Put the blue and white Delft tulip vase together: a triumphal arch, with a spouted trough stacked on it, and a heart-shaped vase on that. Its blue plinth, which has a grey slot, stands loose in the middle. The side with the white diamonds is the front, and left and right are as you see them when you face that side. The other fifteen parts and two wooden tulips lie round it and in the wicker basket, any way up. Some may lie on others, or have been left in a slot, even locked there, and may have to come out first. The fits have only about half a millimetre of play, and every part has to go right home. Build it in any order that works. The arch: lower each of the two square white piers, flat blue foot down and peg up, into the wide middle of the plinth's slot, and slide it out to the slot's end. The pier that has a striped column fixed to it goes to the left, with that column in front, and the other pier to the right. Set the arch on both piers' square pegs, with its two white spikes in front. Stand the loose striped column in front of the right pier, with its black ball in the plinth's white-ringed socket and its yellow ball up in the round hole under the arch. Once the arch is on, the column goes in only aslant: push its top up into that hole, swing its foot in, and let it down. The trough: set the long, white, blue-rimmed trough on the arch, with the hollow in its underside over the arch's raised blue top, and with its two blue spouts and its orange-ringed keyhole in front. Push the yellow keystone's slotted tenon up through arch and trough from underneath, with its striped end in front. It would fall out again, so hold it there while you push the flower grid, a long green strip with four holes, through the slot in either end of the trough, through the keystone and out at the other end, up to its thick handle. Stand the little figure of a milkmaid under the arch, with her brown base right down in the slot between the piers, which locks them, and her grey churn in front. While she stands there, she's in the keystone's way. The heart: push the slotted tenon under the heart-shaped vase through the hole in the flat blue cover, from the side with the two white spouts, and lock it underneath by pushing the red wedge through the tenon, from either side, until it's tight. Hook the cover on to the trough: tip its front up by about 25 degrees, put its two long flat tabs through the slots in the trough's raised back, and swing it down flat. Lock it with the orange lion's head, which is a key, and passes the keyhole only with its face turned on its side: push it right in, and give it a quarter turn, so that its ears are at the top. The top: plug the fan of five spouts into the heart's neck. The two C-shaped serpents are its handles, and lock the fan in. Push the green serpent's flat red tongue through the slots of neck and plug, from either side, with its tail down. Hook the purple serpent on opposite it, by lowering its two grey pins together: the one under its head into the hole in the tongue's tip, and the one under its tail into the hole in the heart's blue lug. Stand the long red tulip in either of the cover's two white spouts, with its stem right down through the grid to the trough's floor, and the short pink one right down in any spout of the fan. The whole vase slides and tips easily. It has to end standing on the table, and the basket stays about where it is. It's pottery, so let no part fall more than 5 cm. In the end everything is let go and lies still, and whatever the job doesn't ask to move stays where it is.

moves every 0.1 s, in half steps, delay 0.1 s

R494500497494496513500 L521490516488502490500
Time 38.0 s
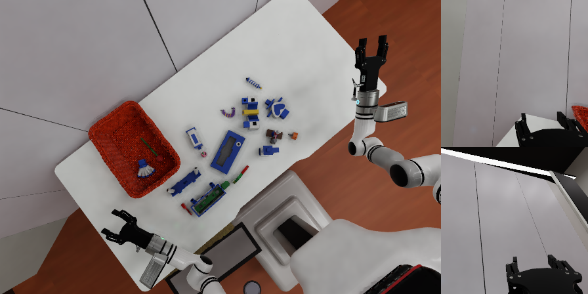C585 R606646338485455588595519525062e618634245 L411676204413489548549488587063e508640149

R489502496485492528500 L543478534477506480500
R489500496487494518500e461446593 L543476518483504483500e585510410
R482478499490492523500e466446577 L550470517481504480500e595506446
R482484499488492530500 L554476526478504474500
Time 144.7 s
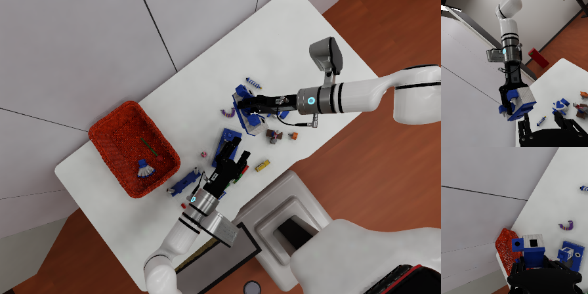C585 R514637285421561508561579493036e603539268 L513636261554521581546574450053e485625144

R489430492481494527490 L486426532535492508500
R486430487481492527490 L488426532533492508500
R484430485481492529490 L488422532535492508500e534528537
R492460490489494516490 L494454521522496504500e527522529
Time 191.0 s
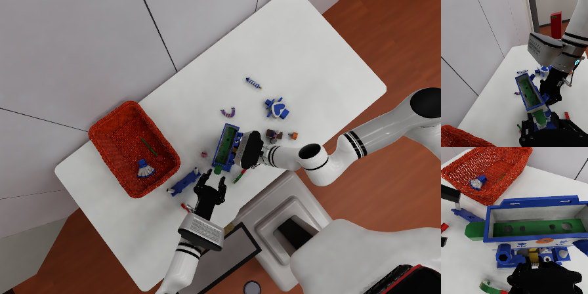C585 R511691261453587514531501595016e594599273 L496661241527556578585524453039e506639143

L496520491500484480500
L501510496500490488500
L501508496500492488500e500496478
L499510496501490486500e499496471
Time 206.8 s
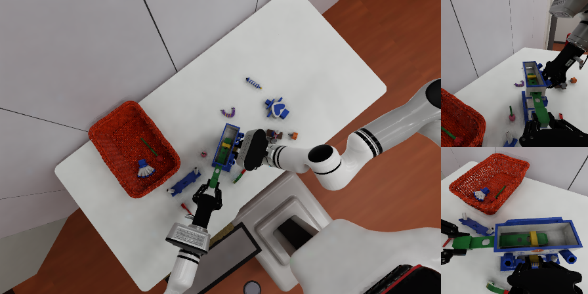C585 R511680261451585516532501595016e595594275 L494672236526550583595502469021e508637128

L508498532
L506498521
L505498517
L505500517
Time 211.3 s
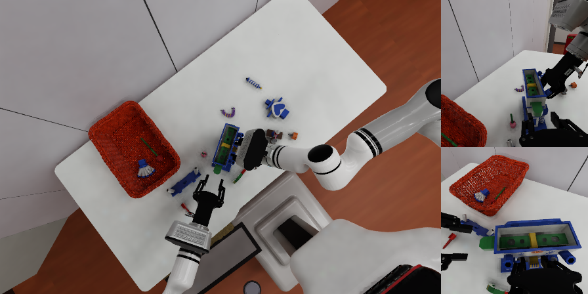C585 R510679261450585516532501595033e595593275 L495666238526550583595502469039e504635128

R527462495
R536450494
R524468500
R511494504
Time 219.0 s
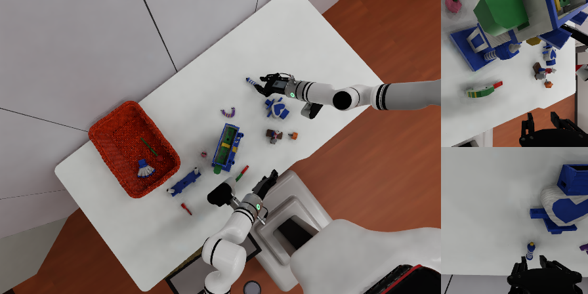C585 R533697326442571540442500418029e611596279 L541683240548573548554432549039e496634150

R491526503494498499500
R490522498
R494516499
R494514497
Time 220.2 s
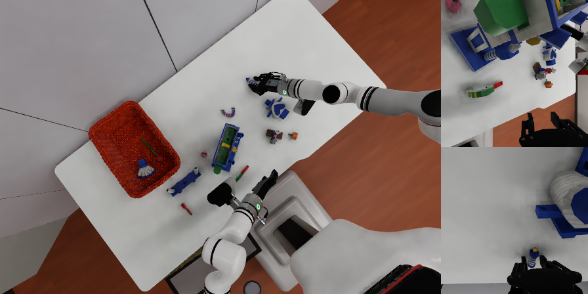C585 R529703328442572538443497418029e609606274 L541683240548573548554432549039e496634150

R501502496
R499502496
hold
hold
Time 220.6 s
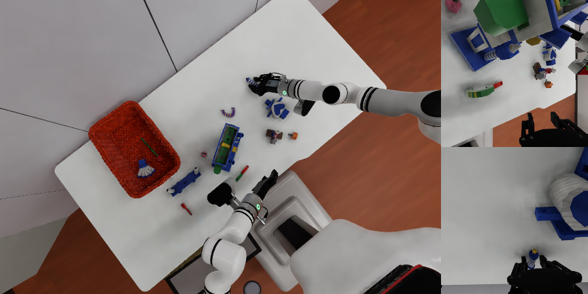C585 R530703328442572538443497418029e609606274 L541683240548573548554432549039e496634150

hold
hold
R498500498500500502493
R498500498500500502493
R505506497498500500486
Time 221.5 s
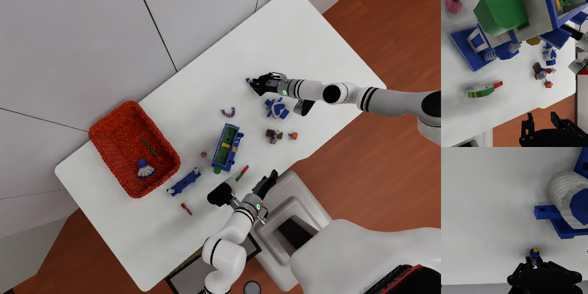C585 R529703328441572537443496418012e609607274 L541683240548573548554432549039e496634150

R502502498500500500495
R502486498
R502468500
R501442508
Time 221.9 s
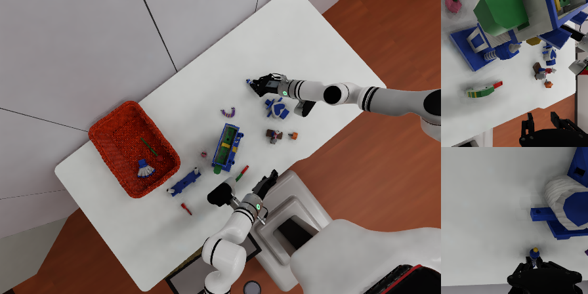C585 R529701327441572536444496418012e610603276 L541683240548573548554432549039e496634150

R500430510
R500452512
R500480512
hold
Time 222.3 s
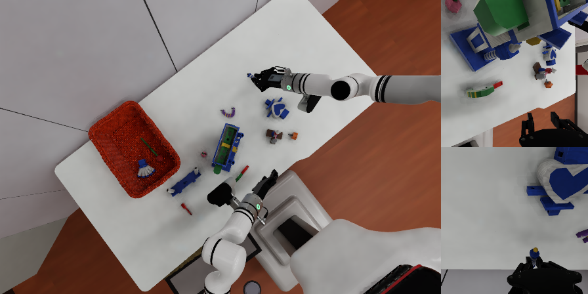C585 R529692328441571537444496418012e609593280 L541683240548573548554432549039e496634150

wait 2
R502502488489512502490
R500502478479524506490
R492496474476524510490
R494496477476526510490
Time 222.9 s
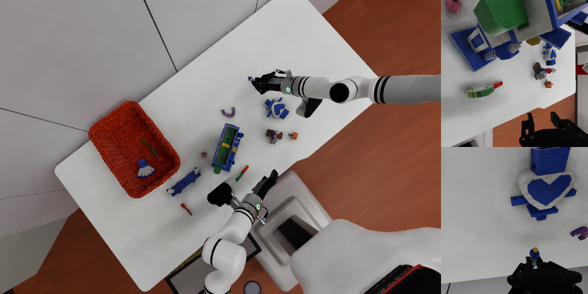C585 R529693324443574536435486425012e607590280 L541683240548573548554432549039e496634150

R498500475476526508490
R494498475476526508490
R496498477476526508490
R496498475478526508490
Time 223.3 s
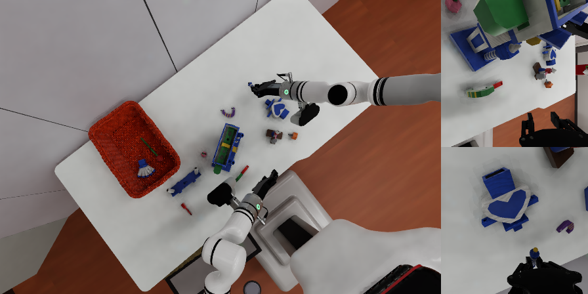C585 R529693319445577533423469444012e604586280 L541683240548573548554432549039e496634150

R496500475478526508490
R496500475476526508490
R498500475477528506490
R497500473477528506490
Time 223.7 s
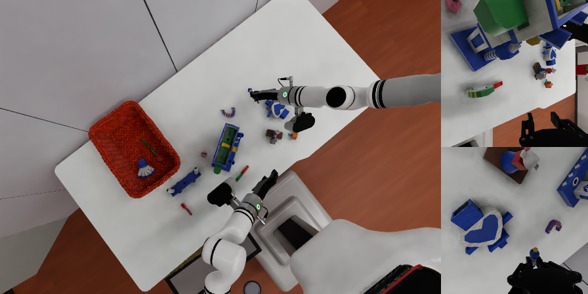C585 R528694313447579530416456468012e601584280 L541683240548573548554432549039e496634150

R495498473479528506490
R497500473479528506490
R497502473479528506490
R497502473477528504490
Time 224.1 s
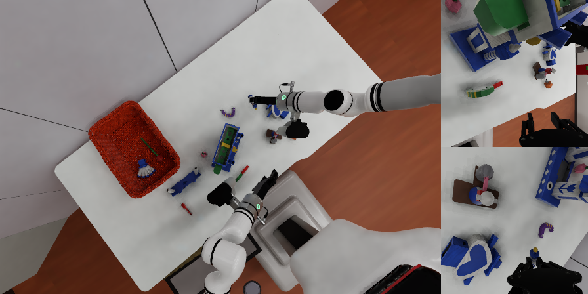C585 R528694307449582527415448498012e598581279 L541683240548573548554432549039e496634150

R497502471477528504490
R494500468479528506490
R495504469479528504490
R495504471477528504490
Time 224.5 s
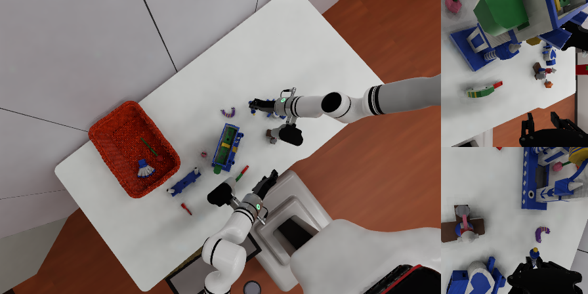C585 R528694302452584524418447522012e596579278 L541683240548573548554432549039e496634150

R495502471479528504490
R497502469479528504490
R495502469479530504490
R495502471479530502490
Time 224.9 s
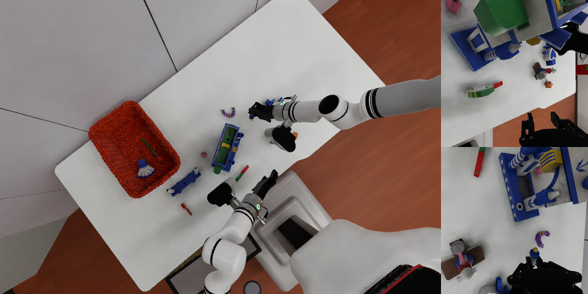C585 R527694296454586521428450548012e594578278 L541683240548573548554432549039e496634150

R495504469479530502490
R495504469479530502490e496502499
R498504467479530502490
R501504470478532500490
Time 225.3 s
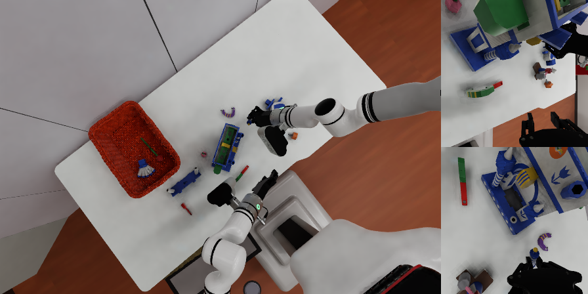C585 R526695290456588518443458570012e592577277 L541683240548573548554432549039e496634150

R501506470480530500490
R494502468481530503490e502508500
R500506467480530500490
R503506470480532498490
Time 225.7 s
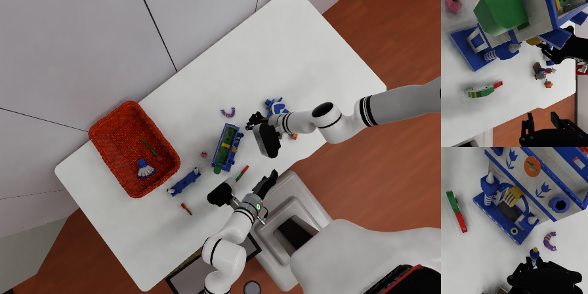C585 R525695284459590514462469587012e591577276 L541683240548573548554432549039e496634150

R497502471482532501490
R497504469482530501490
R501506470482532499490
R500506467480532496490
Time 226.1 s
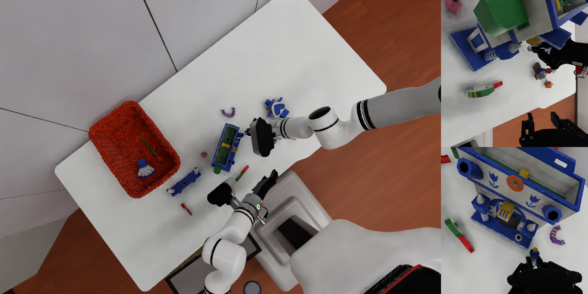C585 R525695278462592511488484598012e591579276 L541683240548573548554432549039e496634150

R500506467480530496490
R497502471482532499490e504518501
R495502471482532499490e506520501
R501508472482532499490
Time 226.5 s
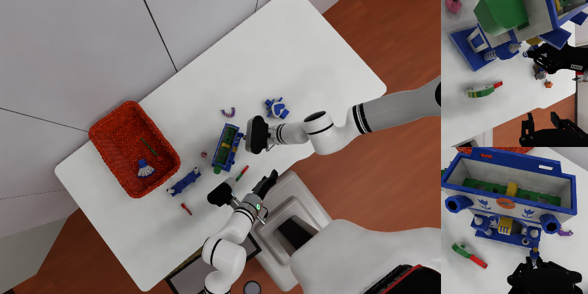C585 R524696272465593507509496600012e590581276 L541683240548573548554432549039e496634150

R501506482490518498490
R493504495498504500490
R486504501
R484502501
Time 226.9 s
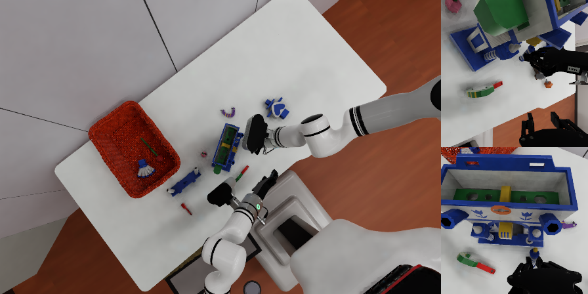C585 R523697270466594505520502598012e590583275 L541683240548573548554432549039e496634150

R486502499498502502490
R486502499
R486504499
R488504498498502502490
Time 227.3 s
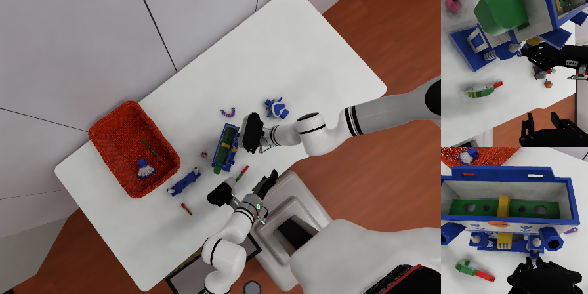C585 R520697270465593505521503598012e589584275 L541683240548573548554432549039e496634150

R494502499
hold
hold
hold
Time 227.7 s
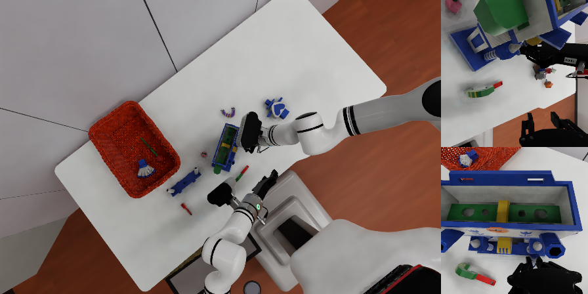C585 R519697270464593504522504597012e588584274 L541683240548573548554432549039e496634150

hold
R499500496498500498490
R497496495
R496494499
R496492501501500504490
R495490503503500507490
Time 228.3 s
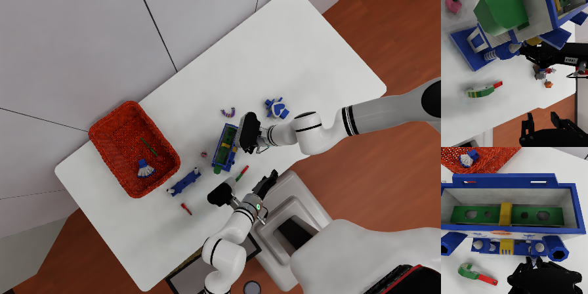C585 R518696270464593503522505597012e588584274 L541683240548573548554432549039e496634150

R495490505503498507490
R495490507504500509490
R495490507506500513490
R495492505507496518490
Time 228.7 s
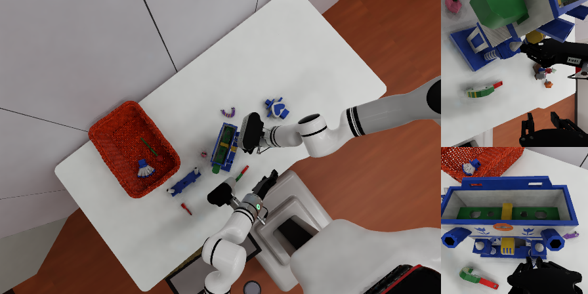C585 R517695270459591506523504597012e591584275 L541683240548573548554432549039e496634150

R495494505508498522490
R493496505510498526490
R493498507511498528490
R493502503511500530490
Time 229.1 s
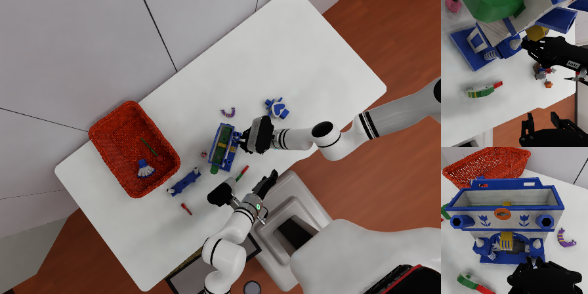C585 R515693271443582511521502598012e602593277 L541683240548573548554432549039e496634150

R496506499509500530490
R500514498503500517490
R505518495
R498508498
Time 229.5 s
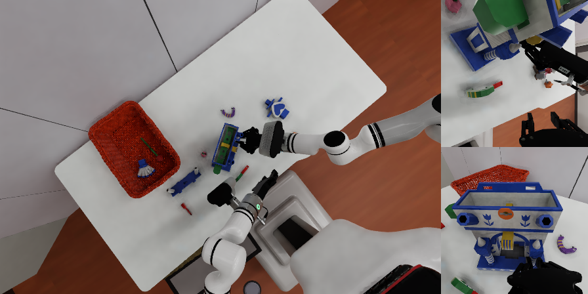C585 R514694272431571514520500598012e615608274 L541683240548573548554432549039e496634150

R500504498
hold
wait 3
R502502498500500500520
R500502498500500500520
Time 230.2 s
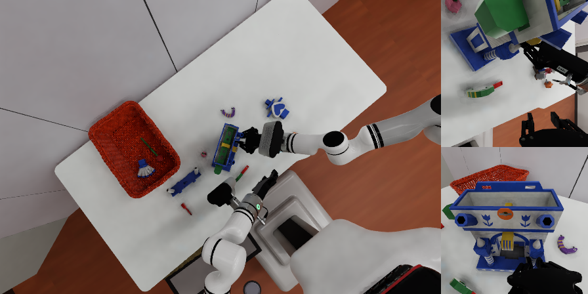C585 R514695272431571514521500598015e615609273 L541683240548573548554432549039e496634150

R500500498500500500515
hold
hold
hold
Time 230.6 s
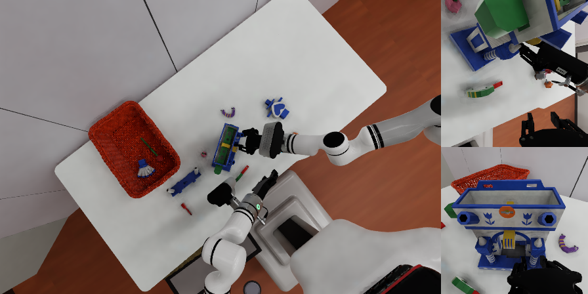C585 R514695271431571514521501598030e616609273 L541683240548573548554432549039e496634150

hold
R508490501
R516480499
R533466498
R545456498
R530472503
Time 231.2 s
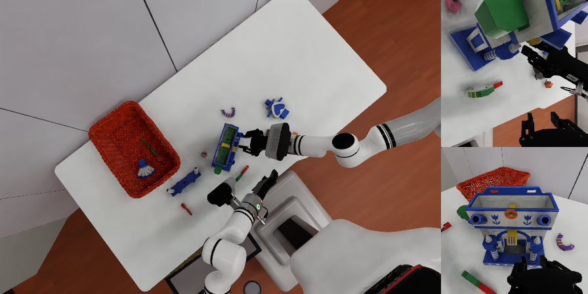C585 R519690269431571514520501598030e619607275 L541683240548573548554432549039e496634150

R511492508
hold
hold
hold
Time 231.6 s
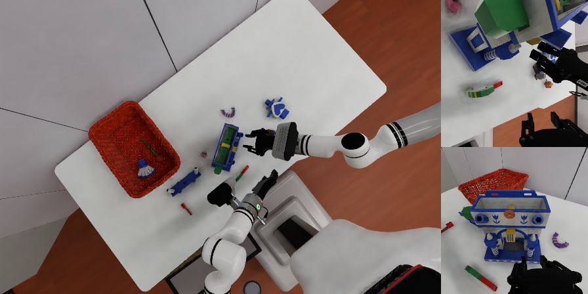C585 R521688269431571514520500598030e622605276 L541683240548573548554432549039e497634148

hold
R510502502495514495500 L501500486511492496500
R518504501490528490500 L501502472523486494500
R516504491488530490500 L499508459524482490500
R514504488488530490500 L497508459524480488500
R516506491488530490500 L498508457524478488500
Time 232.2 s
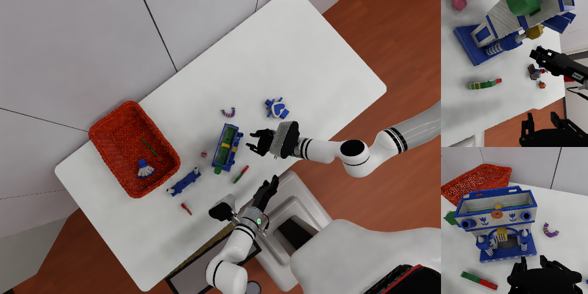C585 R526689270441577523543506590030e619607275 L542683235546559566547421538039e507635129

R516504491488530490500 L498508457524478488500
R516504491489532492500 L495508459523478486500
R516504489489532492500e476532477 L493510458521478485500
R517506487489530492500e474534475 L495510473510486490500
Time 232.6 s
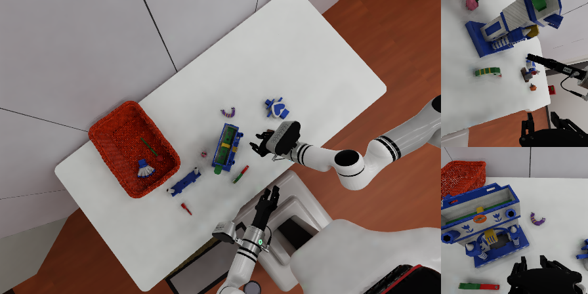C585 R529689270451582529562509578030e614610272 L542683228542543580540412527039e519632114

R519508487491532492500 L497506491499492492500
R520508489493534493500
R516506489493532493500
R516506491495532493500
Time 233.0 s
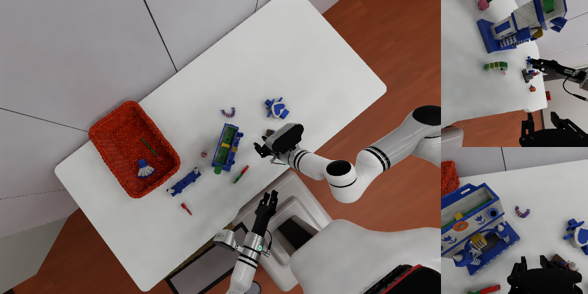C585 R534690269464587535580509559030e609616267 L542684226540540582535410527039e524631110

R516504491495534493500
R516504489497532493500
R516504489499532494500
R516504491499534496500
